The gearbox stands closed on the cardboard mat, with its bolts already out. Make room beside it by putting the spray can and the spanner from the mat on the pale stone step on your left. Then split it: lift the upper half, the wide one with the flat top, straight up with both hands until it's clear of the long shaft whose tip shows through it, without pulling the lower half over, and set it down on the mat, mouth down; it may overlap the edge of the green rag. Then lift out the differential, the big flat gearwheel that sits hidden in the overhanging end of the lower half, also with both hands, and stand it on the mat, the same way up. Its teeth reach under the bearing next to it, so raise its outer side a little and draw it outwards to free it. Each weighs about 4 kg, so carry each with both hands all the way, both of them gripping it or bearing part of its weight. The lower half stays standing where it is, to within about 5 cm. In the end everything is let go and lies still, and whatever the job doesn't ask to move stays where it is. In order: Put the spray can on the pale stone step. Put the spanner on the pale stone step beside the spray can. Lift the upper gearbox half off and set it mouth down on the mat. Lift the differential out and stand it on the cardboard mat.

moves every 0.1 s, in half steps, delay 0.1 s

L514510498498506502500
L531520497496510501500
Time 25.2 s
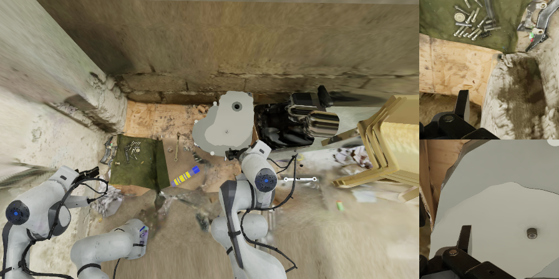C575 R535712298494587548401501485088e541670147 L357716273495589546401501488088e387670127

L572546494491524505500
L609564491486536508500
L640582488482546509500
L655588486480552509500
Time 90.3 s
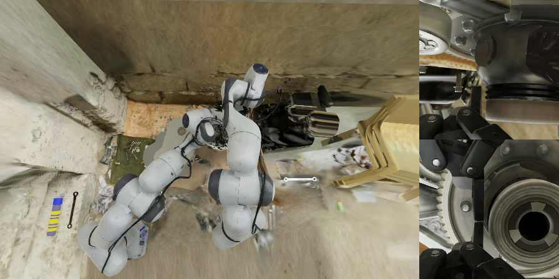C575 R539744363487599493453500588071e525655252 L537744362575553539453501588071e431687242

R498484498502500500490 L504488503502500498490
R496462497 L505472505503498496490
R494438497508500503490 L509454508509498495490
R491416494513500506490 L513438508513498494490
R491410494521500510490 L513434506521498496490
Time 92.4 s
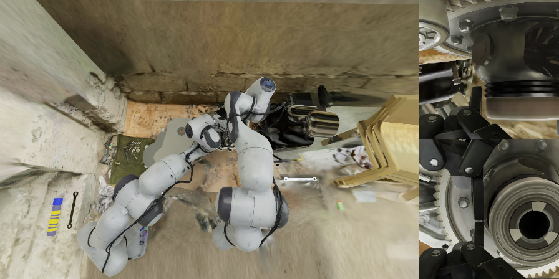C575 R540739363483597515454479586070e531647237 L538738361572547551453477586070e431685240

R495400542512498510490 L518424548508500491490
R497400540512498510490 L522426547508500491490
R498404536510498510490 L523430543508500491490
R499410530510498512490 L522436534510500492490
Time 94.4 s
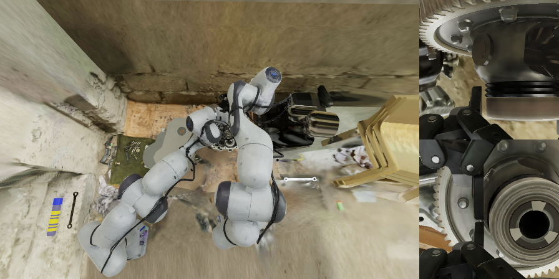C575 R543729370482597519454475585070e530649241 L541729368573543553453475585070e434691241

R477482492503500509490 L500490498
R477484492503500509490 L500490498
R477484492503500509490 L500490498
R477472490501500508490 L500478498494500497490
R477466490496500510490 L498472498492498499490
R477450490492500509490 L498458498486498498490
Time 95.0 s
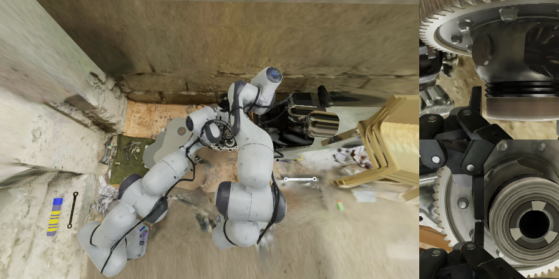C575 R543729370482596519454474585070e531649241 L541728369573544553453475585070e434690241

R478440488486500508490 L496448497482498497490
R474426487481502505490 L492436497476498496490
R469418489477502502490 L486428498473498493490
R466414484474502498490 L483426495469496491490
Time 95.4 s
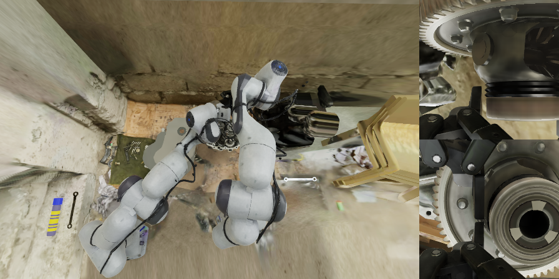C575 R544720369480597513454479587071e531650243 L542720367573547549454481587070e434688240

R467414480470500495490 L481426491467494490490
R465424466470502495490 L480436476465494492490
R464434451468502496490 L478444464465494494490
R459450432474506499490 L475462443472498495490
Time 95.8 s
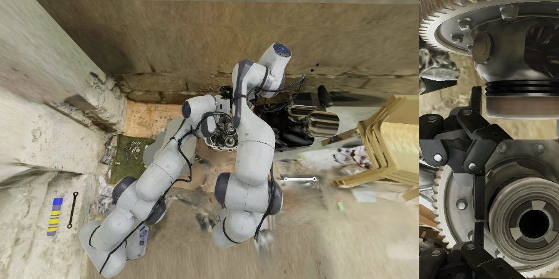C575 R543708366482598502454490588071e530652247 L541708365575552542455493589070e431683239

R454464417480508501490 L472476426478500496490
R453484423486508502490 L471496432484500497490
R447494410487510502490 L468508415486502500490
R443502397489512502490 L466516403488504500490
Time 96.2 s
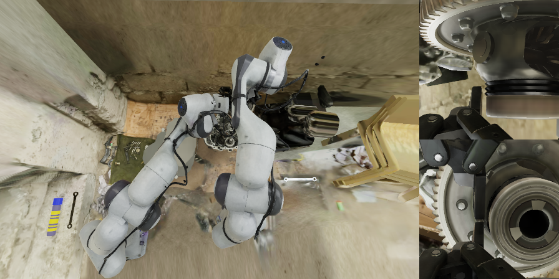C575 R541704359482598496455495589071e531650244 L539703358575554538456499590070e428675234

R442506392491512505490 L467520397490506500490
R437508385493514505490 L465522386492506501490
R433508381495512505490 L464524382494506499490
R431508381495512505490 L464524380494506499490
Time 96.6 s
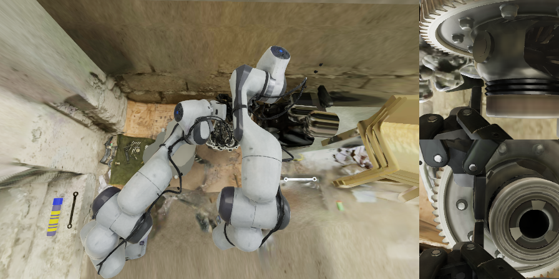C575 R538705347481598494458498591071e534646233 L536704346575557533459502591070e424666227

R430508378497512506490 L463524376494506499490
R428506378497512506490 L461524373494508499490
R426506379497512506490 L463524376496508499490
R425504381497512506490 L463522376496506499490
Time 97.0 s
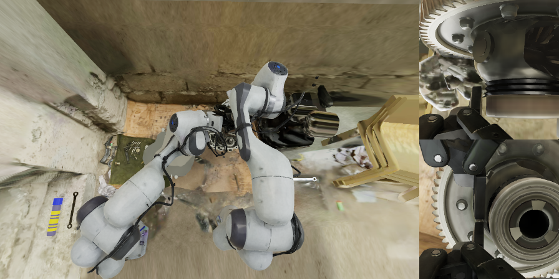C575 R534708333479598492462499593071e541643218 L532707332576558529463503593070e417657219

R425502381499512506490 L463520374496506499490
R427502384499512506490 L465520376496506499490
R427500384499512506490 L465518374496508499490
R427498384499514506490e539520381 L465518374496508499490
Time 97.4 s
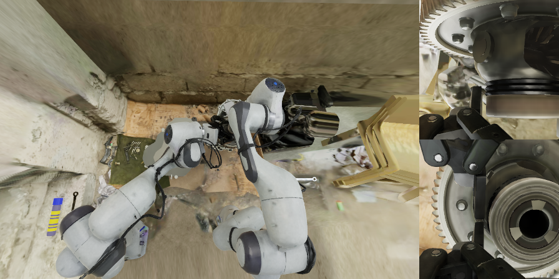C575 R530710319477597492465500594071e547643204 L528709318576560525466504594070e410651211

R429498384499514504490e534524386 L467518374496508499490
R429498382499514504490 L468516371496508499490
R429492384499514504490 L467510373496508499490
R431484393501512504490 L470504379498508500490
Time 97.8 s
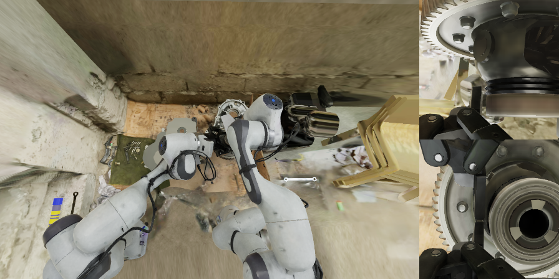C575 R526712305475596491469501595071e551646191 L524711304577561521470506595070e402647205

R431484393501514506490 L470504379498508500490
R432486391499514506490 L471506377496510501490
R437488408499514506490 L476508392496508501490
R437498408499514508490 L476518392496508501490
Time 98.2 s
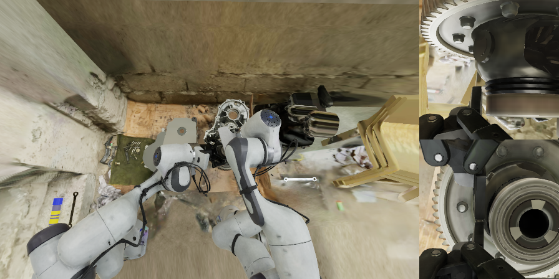C575 R522713291474596490474502596071e554651179 L520711291577562517474507596070e395644199

R436508410501516508490 L474528392498510502490
R438526414500512510490 L475546398498508502490
R439540418500510510490 L474560404500504502490
R442556435502508513490 L476576419500502502490
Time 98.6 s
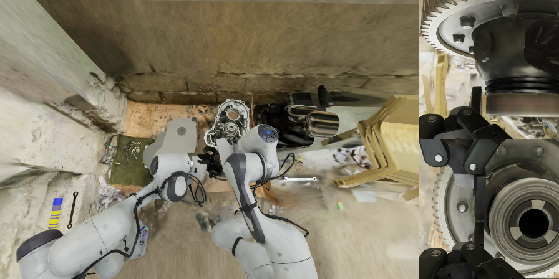C575 R520718280473596489477504597071e556656169 L518717280576563513477508597070e391643196

R444566448502506514490 L477584435
R449550465502506513490e503530458 L480568452502502502490
R453552478502506513490e499522469 L486568465
R460556487504506513490 L490570476502502502490
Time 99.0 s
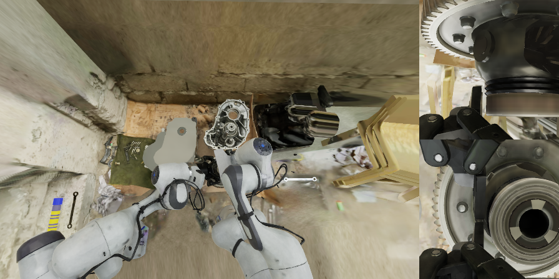C575 R518731273471595488477505597071e557660163 L515729273575565512477509597070e392643195

R465552494504504513490 L493566483
R467560494502504513490 L495572483
R469566493502502514490 L495576485502500502490
R468564495502502514490 L496572485
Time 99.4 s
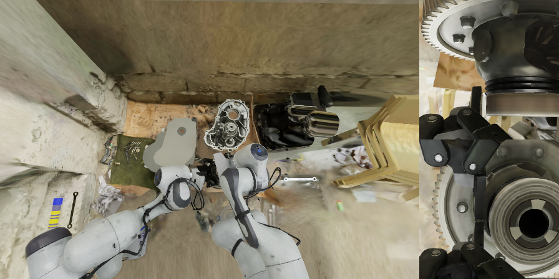C575 R517743273470595489477504597071e556660162 L515741272575566512478508597070e396644197

R470568495500498514490 L496576489500496502490
R472572497498494512490 L497578493498492502490
R474566498498492512490 L499570496498490500490
R476572498496490510490 L500572500498486500490
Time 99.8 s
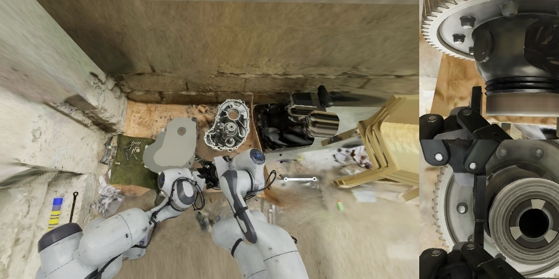C575 R516755271467594489476503597071e556659164 L514754271573567513476507597070e403646200

R476576496496486510490e497460564 L498576502498484500490
R474564496496488510490e499464563 L496562501498486500490
R473566493494486509490 L493562503498484502490
R469566491494484511490 L489562504498480502490
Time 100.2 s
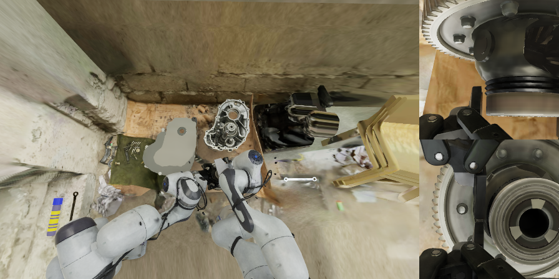C575 R517767272467593487470502595071e554653173 L515766271571568518470507595070e411649204

R468562488494484511490 L487556506500480502490
R468560484494484509490 L485552505500482502490e523516522
R468550484495490507490 L487540506500486500490e517512519
R470540487495492507490 L486532508500490500490
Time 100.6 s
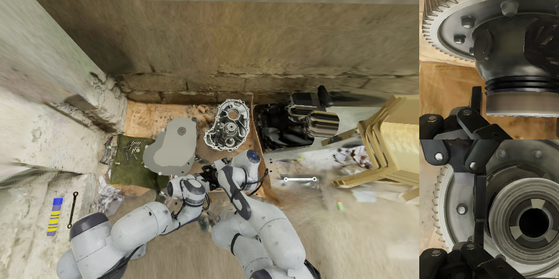C575 R517777272467593484461502592071e554649183 L515775271568569524461507592070e417653206

R470530487495496507490 L489520506500494500490
R470522485495498507490 L489512504
R472516485495500507490 L489506502
R472512485495502505490 L490502500
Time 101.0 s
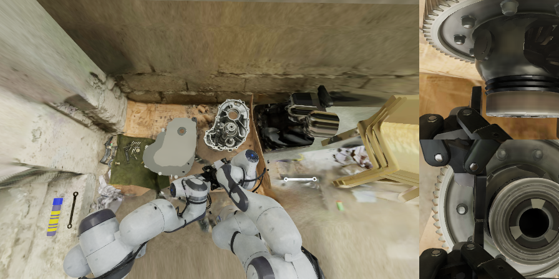C575 R518782273467593484459501591071e553646191 L516780272567570525460506591070e421655208

R472514487495502505490 L490504500
R469518489495502505490 L490508500500498498490
R471522489495502505490 L490510498
R471524489495502505490 L492514497
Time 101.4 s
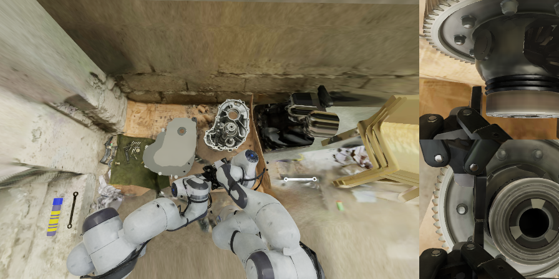C575 R518785274468593485459501591071e552645194 L516783273566571525459506591070e423656209

R472526487495504505490 L493514495
R472526487495504505490 L493514493
R475520479493504503490 L486510487500500498490
R478522474494504501490 L482514485500500500490
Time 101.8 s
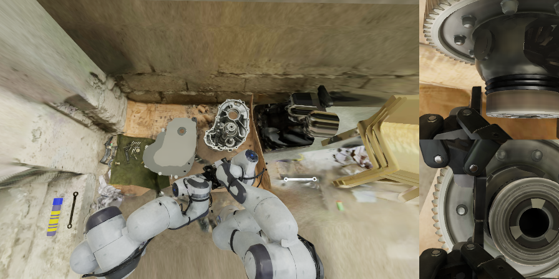C575 R518787274466593484459500591071e551645198 L516785273565571526458505591070e424657210

R480522474494504499490 L478516484498500502490
R481524468492504497490e485494516 L475518481497502504490
R484524465490504496490e483494513 L471522481497502506490
R486526461491504494490 L465526478497502508490
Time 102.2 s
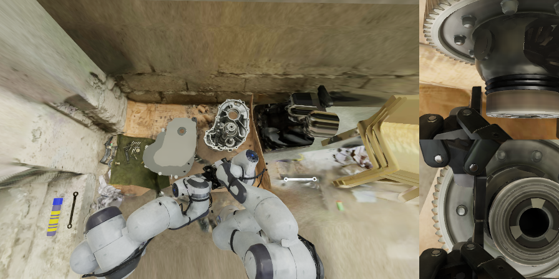C575 R518787274466593484458500591071e551645198 L516785273565571526458505590070e424657210

R489528458491502494490 L464528475496502510490
R489528458491504494490 L464528475496502510490
R489528458490504496490 L464528475496502510490
R489528458490504496490 L464526475496502510490
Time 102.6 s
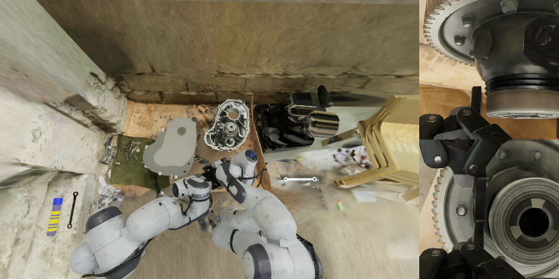C575 R518787274467593484458500591071e550644198 L516785273565571526457506590070e424657210

R491526458490504496490 L466526476496502510490
R491530458490504496490 L466530476497502508490
R491534458490504496490 L465534478497504508490
R491538460490504496490 L465534478497504508490
